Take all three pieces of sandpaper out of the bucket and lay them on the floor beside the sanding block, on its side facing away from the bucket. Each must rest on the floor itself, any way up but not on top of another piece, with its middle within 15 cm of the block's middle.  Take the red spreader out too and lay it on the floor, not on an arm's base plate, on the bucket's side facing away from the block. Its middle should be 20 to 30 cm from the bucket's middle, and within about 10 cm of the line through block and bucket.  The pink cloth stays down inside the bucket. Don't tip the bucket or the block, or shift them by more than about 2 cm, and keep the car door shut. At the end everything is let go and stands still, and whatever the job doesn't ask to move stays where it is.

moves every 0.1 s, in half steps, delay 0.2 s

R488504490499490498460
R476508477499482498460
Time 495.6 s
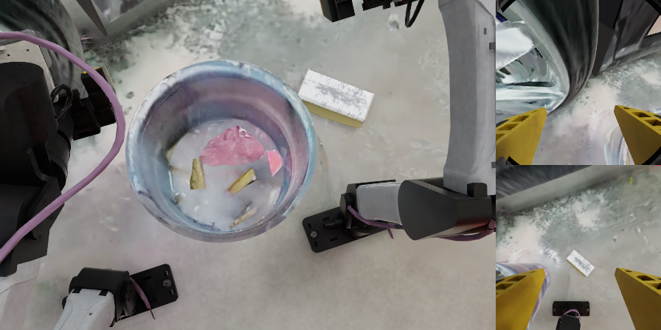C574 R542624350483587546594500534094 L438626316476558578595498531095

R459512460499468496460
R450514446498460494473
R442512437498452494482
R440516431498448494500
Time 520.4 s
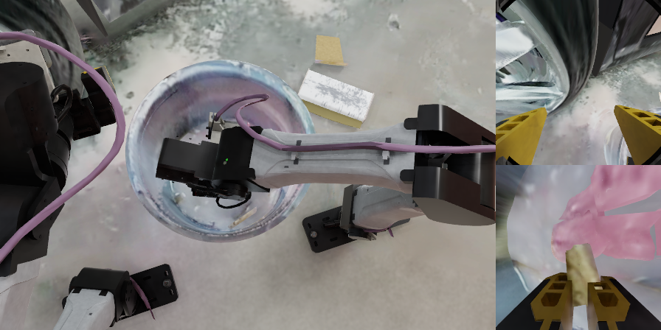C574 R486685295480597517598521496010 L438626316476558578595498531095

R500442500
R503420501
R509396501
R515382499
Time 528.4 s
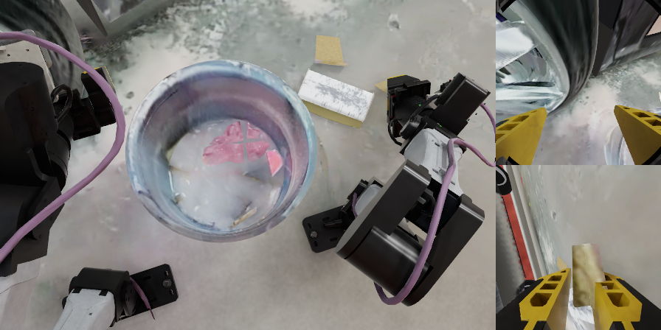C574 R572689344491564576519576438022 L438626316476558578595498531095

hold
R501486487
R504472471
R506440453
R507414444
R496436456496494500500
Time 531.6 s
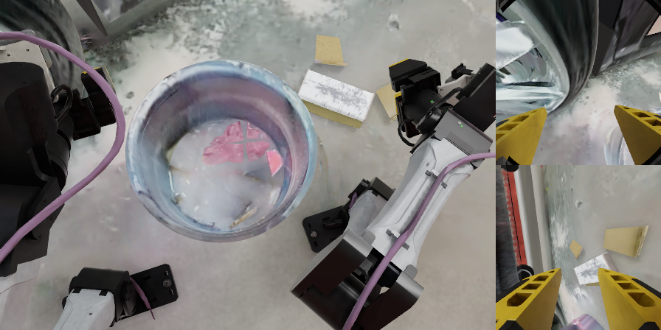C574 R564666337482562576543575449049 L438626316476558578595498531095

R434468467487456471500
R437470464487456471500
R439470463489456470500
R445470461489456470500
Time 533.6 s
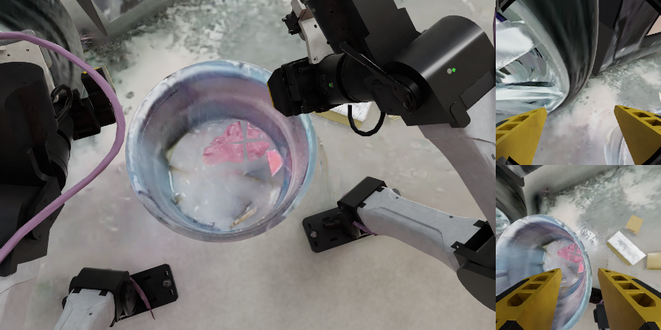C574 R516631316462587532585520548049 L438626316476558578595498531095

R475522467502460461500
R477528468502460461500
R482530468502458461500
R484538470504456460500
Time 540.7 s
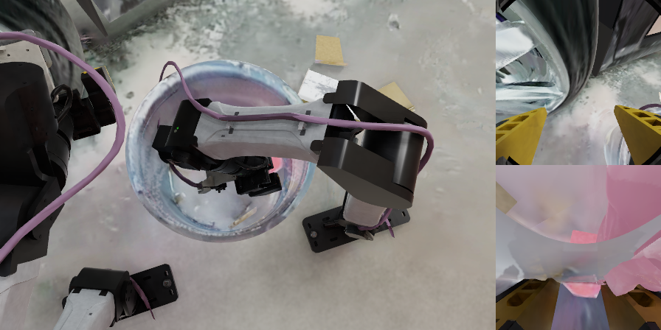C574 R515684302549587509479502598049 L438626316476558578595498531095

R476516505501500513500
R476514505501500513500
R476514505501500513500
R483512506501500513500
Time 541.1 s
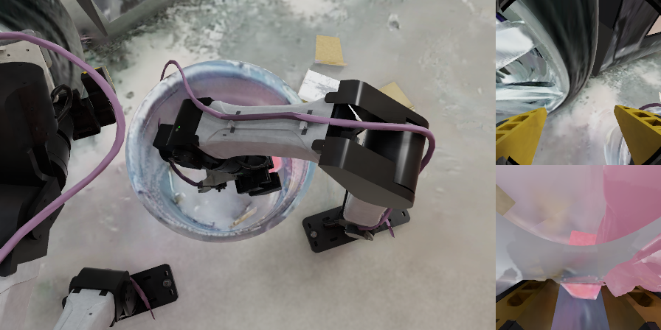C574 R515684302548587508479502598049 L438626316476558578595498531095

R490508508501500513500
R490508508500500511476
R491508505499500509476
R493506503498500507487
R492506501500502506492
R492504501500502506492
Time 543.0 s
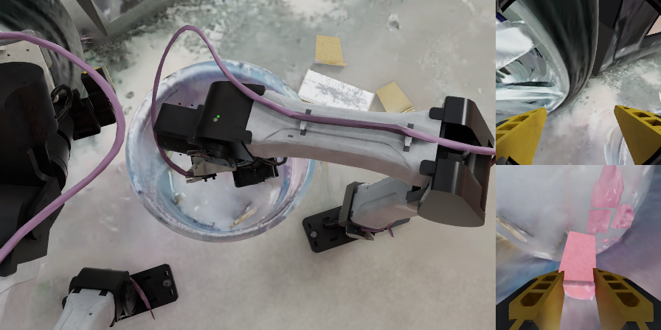C574 R508667303519597518480486597034 L438626316476558578595498531095

R507482502506504498490
R507482502506504498490
R506484500
R504488500
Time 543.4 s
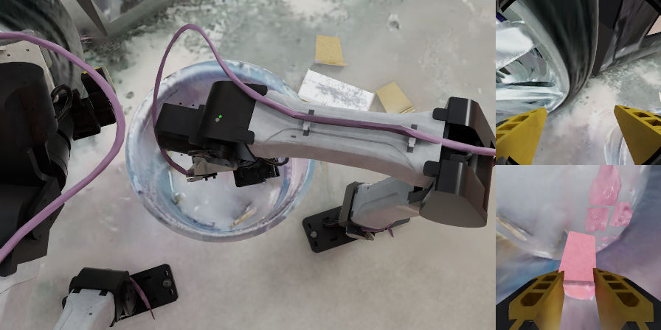C574 R509666303520596519481485597034 L438626316476558578595498531095

R504494500
R502496499
hold
hold
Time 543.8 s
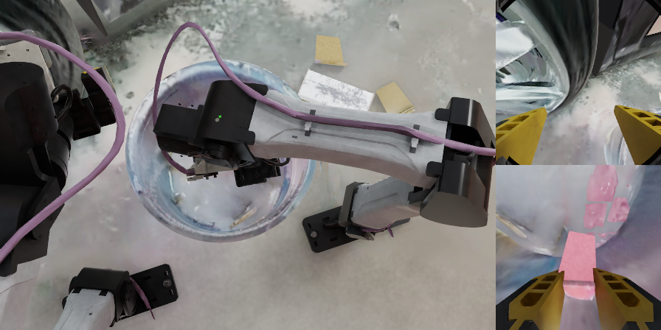C574 R510665303521596520482484597034 L438626316476558578595498531095

hold
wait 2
R488486492499504509490
R479470484500510517490
R469452473501518530490
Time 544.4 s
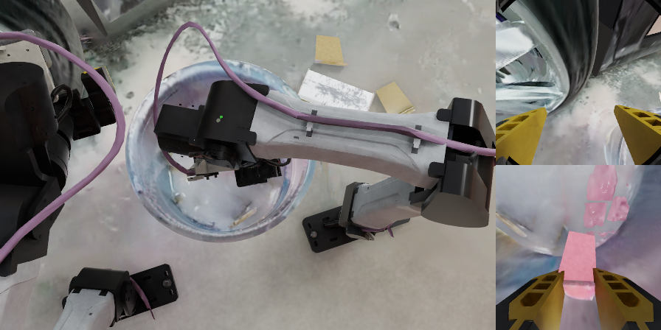C574 R509664303520596520482484597034 L438626316476558578595498531095

R465442464499524537490
R464438456496530540490
R463438454494532541490
R463440452494534541490
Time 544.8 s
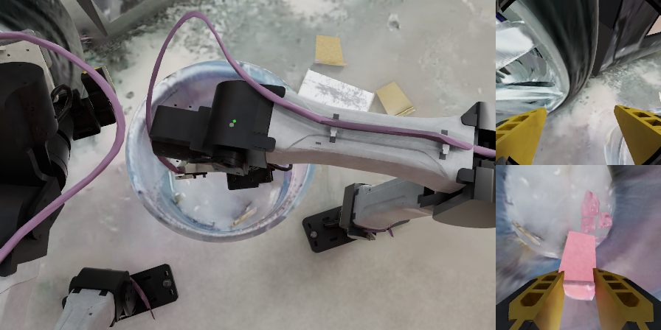C574 R503654298503598522493479597034 L438626316476558578595498531095

R463440452492534541490
R463440452493536543490
R461440453494536545490
R456444451494536545490
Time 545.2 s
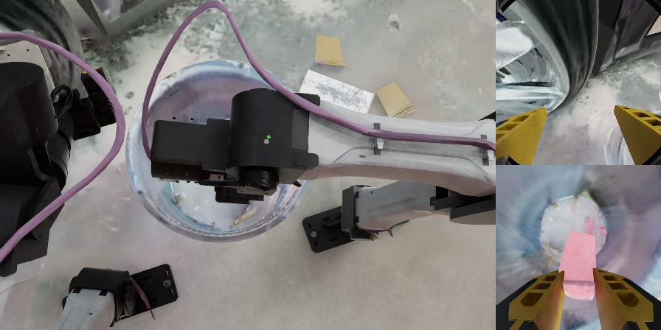C574 R498644290484597521510480598034 L438626316476558578595498531095

R450446453494538547490
R439454453494540547490
R430460450496540551490
R439472468496534540490
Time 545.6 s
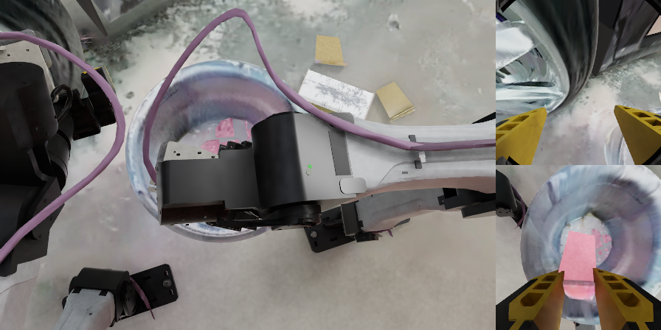C574 R493635281468592521525487596034 L438626316476558578595498531095

R431482464497534537490
R422488459496534540490
R426492457497528537490
R420498453496530540490
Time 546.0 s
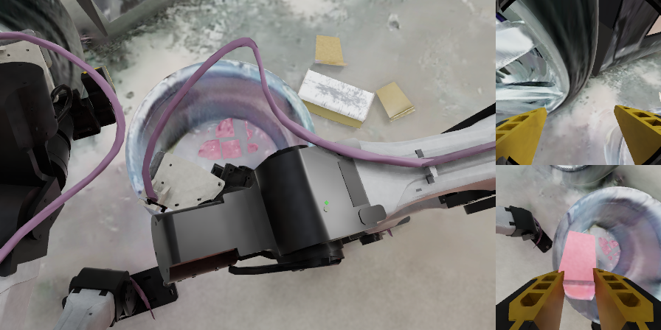C574 R487632273456586525539493592034 L438626316476558578595498531095

R416504455496534540490
R419510456499530537490
R413522458497532537490
R409528464496534540490
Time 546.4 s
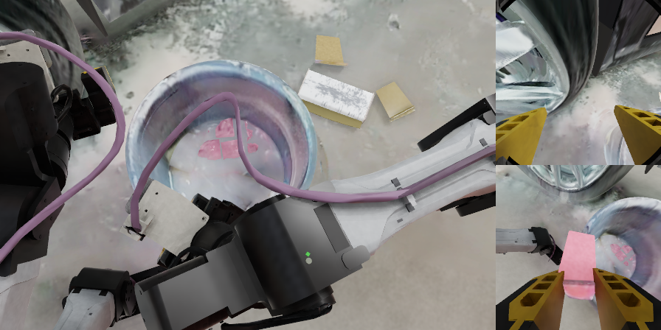C574 R478632264446579529549501587034 L438626316476558578595498531095

R418530469496530536490
R411536485495530536490
R408540501493532537490
R411540508492530535490
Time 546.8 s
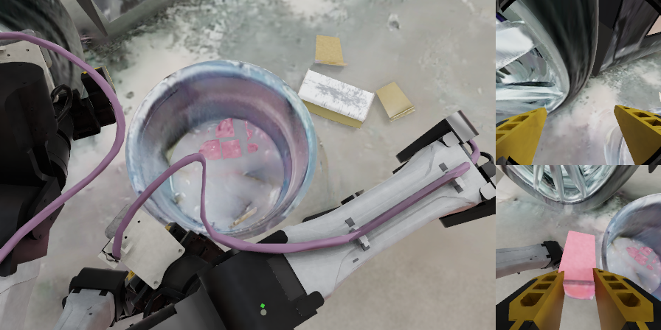C574 R468637259440572535558510581034 L438626316476558578595498531095

R409542524491532531490
R407544537490532530490
R406548546489532528490
R427538534491524523490
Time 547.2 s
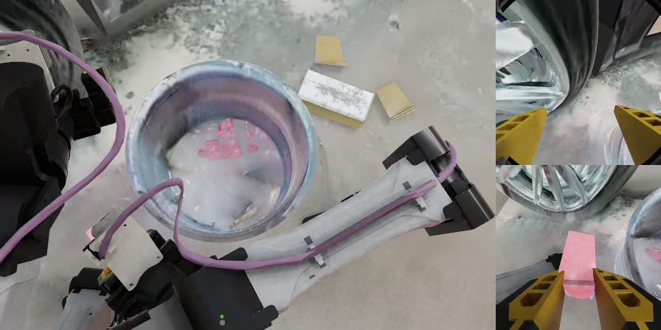C574 R458643261436566540567521571033 L438626316476558578595498531095

R430544531490522519490
R429548531487522516490
R421562539482526513490
R437556530485520510490
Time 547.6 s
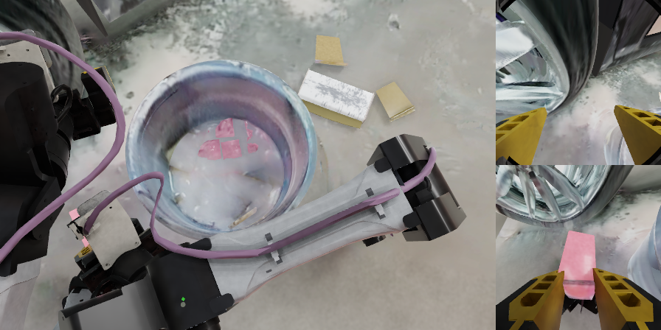C574 R449648266436563544572530562033 L438626316476558578595498531095

R438556522478520509490
R436554518471520509490
R438554517472520506490
R448566526466524500490
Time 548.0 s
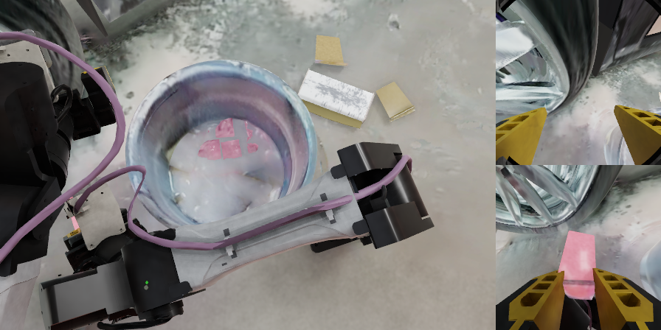C574 R441657271441567545579535551033 L438626316476558578595498531095

R460570524462526495490
R478572526456528491490
R495576526455528487490
R515586516454528481490
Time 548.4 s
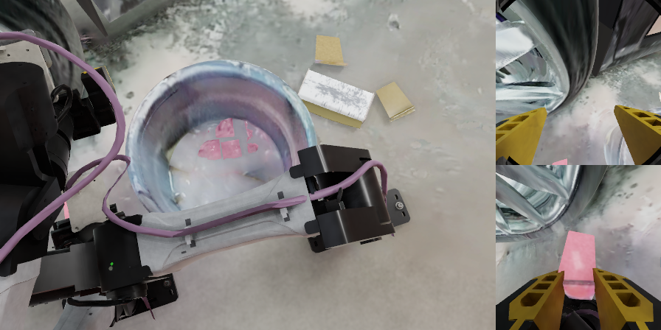C574 R435665275448575541585540534033 L438626316476558578595498531095

R521592505456526480490
R515574499466520485490
R515574494473516487490
R517574494481514488490
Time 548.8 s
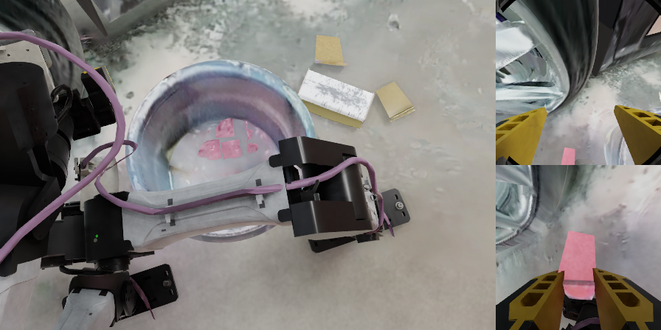C574 R438674277460586530592538514033 L438626316476558578595498531095

R518578495482514487490
R517578500486512486490
R510564503488510490490
R508556503491508493490
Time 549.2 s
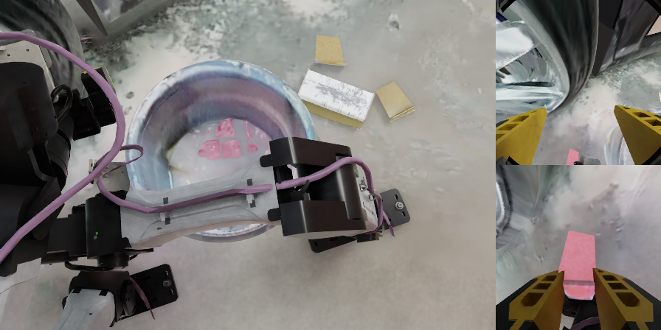C574 R441680275465591525594534506033 L438626316476558578595498531095

R508552503493508494490
R506554504495508493490
R506552504495506493490
R506554504495506493490
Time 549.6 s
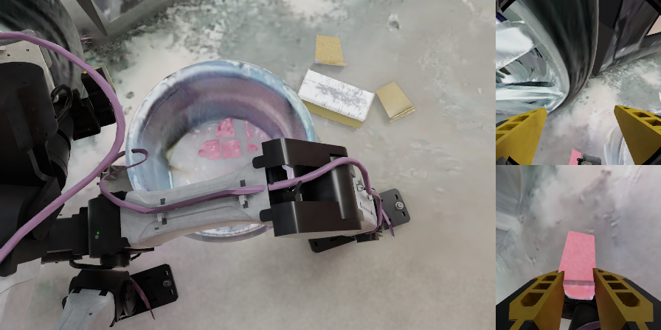C574 R443683275468592522595532502033 L438626316476558578595498531095

R508554503495506493490
R506548504496504495490
R502544506498504494490
R500538506
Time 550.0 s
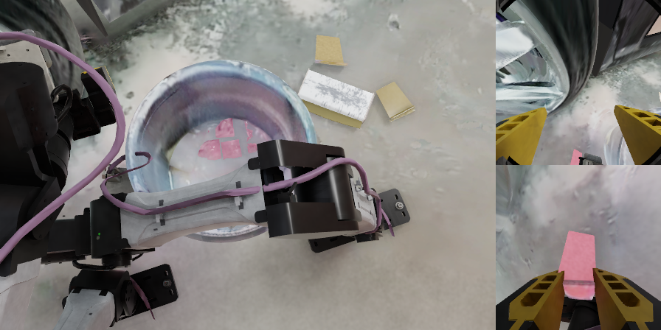C574 R444686274470593521595531500033 L438626316476558578595498531095

R500536506499502496522
R498532507499502498522
R498532507499502498515
R500530506
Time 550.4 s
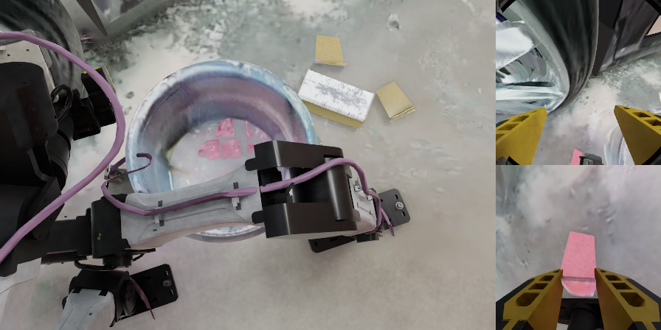C574 R444687274470593521595531499054 L438626316476558578595498531095

R502522506
R501508504
hold
hold
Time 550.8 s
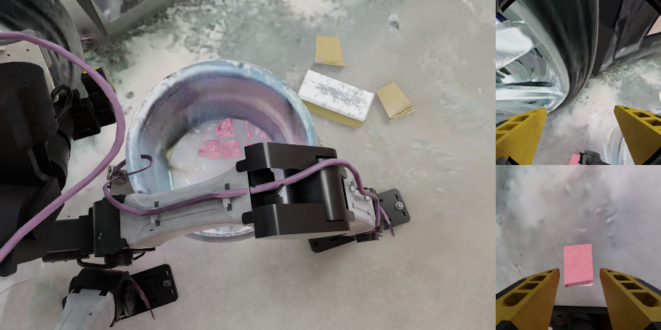C574 R444691275472594521596529498054 L438626316476558578595498531095

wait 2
R506482498
R509464495
R510428492
R509390490
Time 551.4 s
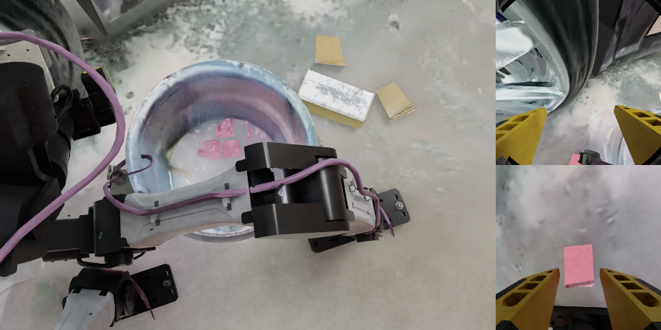C574 R444691275472594521596529498054 L438626316476558578595498531095

R496384495504496511469
R491398499511490517469
R495424498517486517483
R492436497522482517500
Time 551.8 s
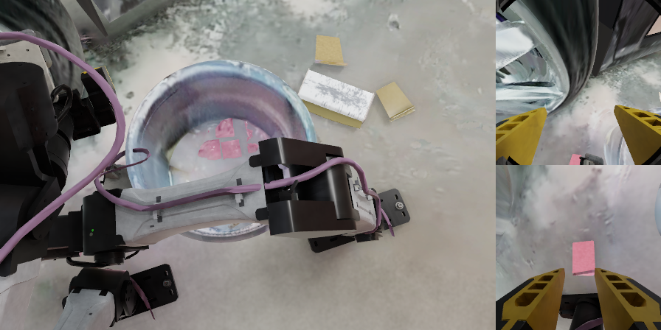C574 R443680275470593521595532497024 L438626316476558578595498531095

R491434488525480520500
R491428486526478524500
R492418479530476527500
R494412472530474529500
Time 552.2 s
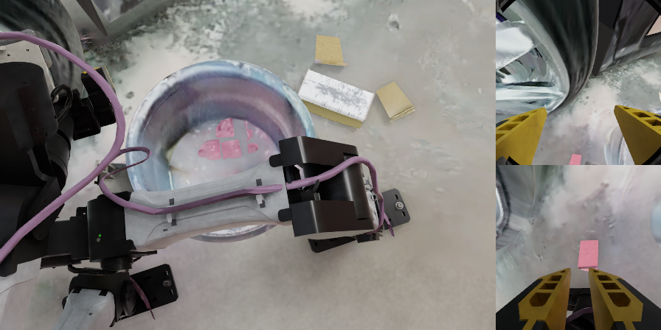C574 R443675274463589526593536507024 L438626316476558578595498531095

R502406461530470529500
R509400452530468529500
R525394441527460526500
R537390435524456523500
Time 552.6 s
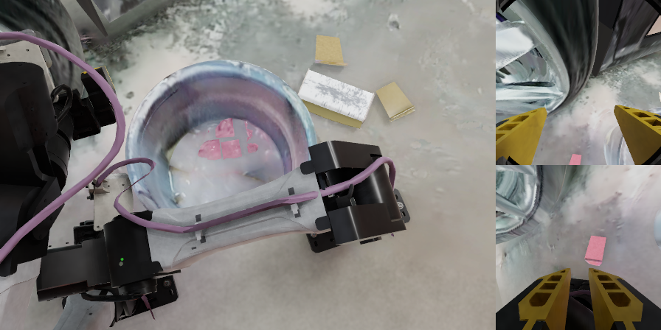C574 R444665267450581530586544525024 L438626316476558578595498531095

R553388443520450518500
R566388454518446513500
R580396480513444506500
R588402494510440498500
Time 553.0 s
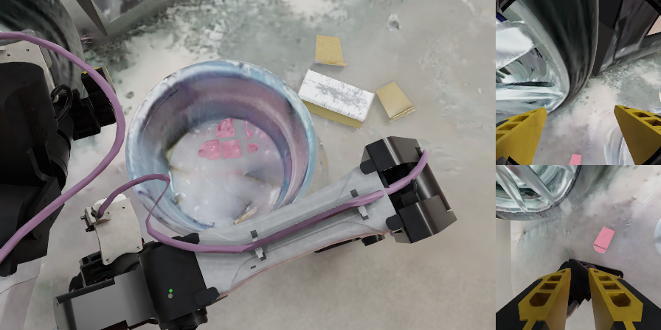C574 R451651257436574522573549547024 L438626316476558578595498531095

R588422512508440493500
R585438521507440489500
R565460518505452490500
R562470521502448489500
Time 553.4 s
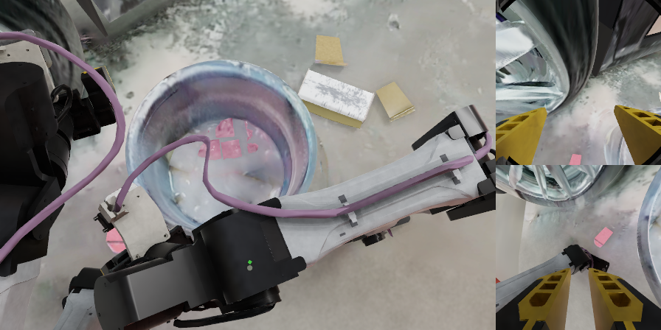C574 R464637259433574507560548564024 L438626316476558578595498531095

R560472529500442489500
R561476543498436490500
R562478540495430493500
R562490528494424496500
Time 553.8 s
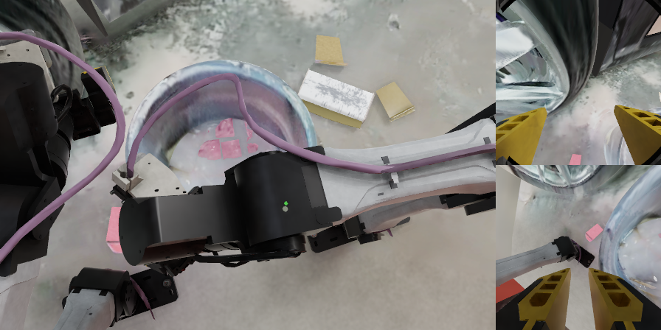C574 R472636269441580495551543574024 L438626316476558578595498531095

R560502522495422498500
R559516514494420500500
R557530508491418499500
R555550498489418498500
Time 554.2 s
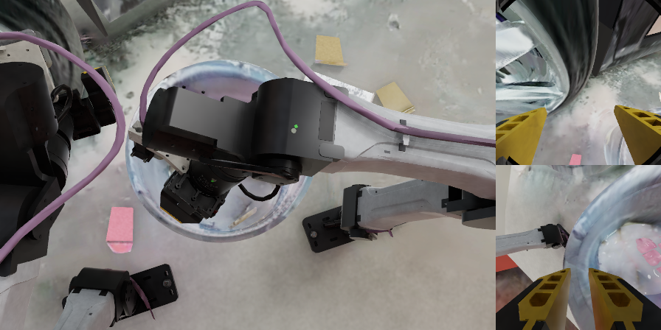C574 R481638279450584478534542584024 L438626316476558578595498531095

R551562493488420496500
R549568483487422499500
R545566478485426501500
R532542477488442507500
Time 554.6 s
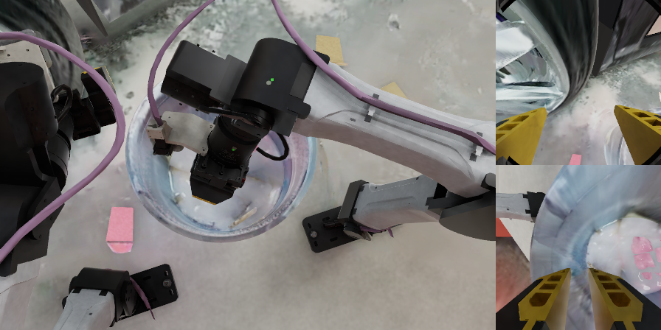C574 R489650284466585460509546589023 L438626316476558578595498531095

R530544478488448507500
R528548479488448507500
R527546481488456502500
R525550482488458502500
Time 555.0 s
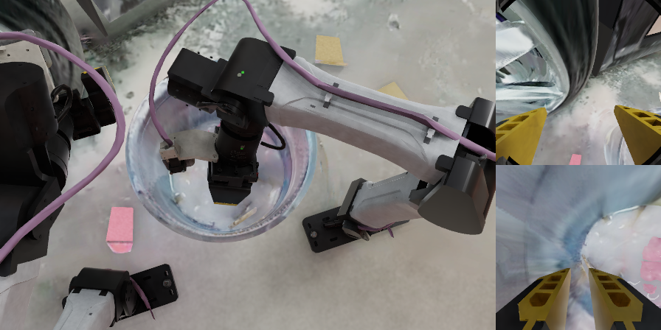C574 R494660283479584449488549586023 L438626316476558578595498531095

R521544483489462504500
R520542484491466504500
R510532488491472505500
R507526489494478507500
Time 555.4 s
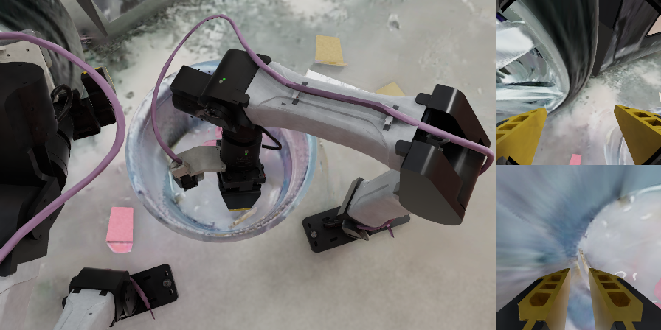C574 R498669282492582443475554581023 L438626316476558578595498531095

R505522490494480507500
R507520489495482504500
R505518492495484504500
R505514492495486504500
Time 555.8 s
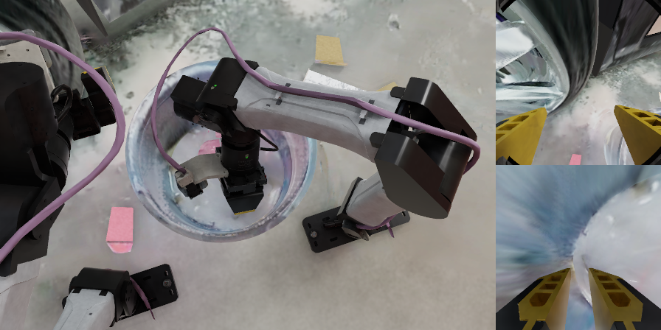C574 R499674281496581441469555577023 L438626316476558578595498531095

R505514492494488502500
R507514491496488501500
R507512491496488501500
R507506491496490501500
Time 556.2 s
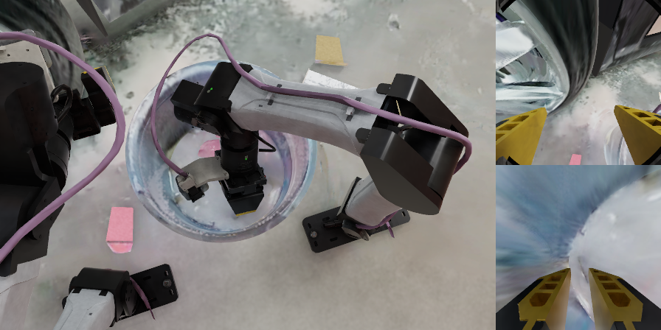C574 R499677281498580440465555576023 L438626316476558578595498531095

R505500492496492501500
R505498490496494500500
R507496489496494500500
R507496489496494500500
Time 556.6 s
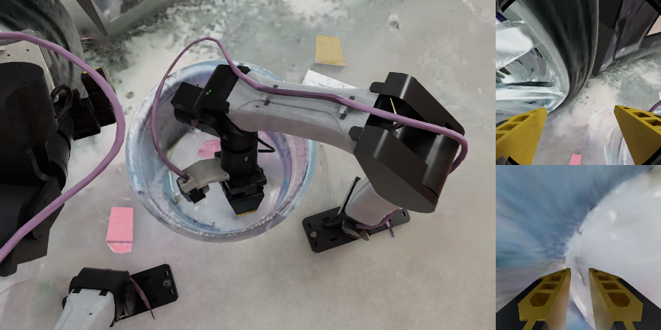C574 R499679281498580441464555575023 L438626316476558578595498531095

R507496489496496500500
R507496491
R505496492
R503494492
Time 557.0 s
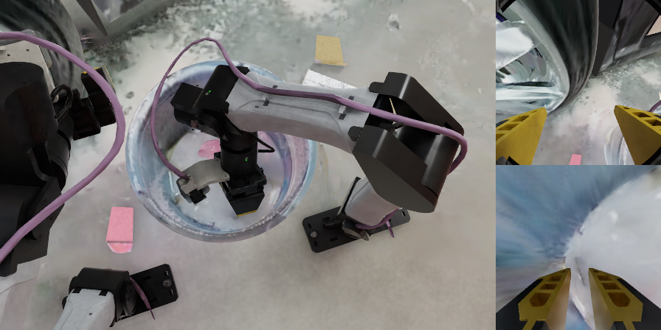C574 R499679281499580440462555574023 L438626316476558578595498531095

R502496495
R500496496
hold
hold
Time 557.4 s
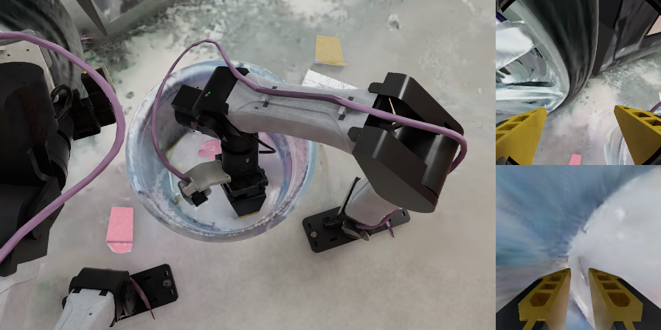C574 R500678280500580439462556573023 L438626316476558578595498531095

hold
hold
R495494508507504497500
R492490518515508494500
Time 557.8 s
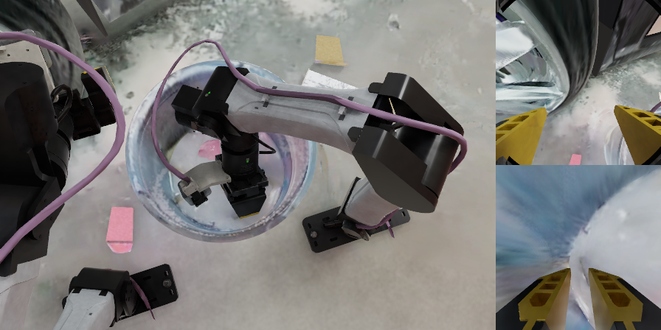C574 R500678280500579439462557573023 L438626316476558578595498531095

R495488526524514489500
R498486533532518483500
R506492534536522478500
R511496534539524472500
R516502537539524468500
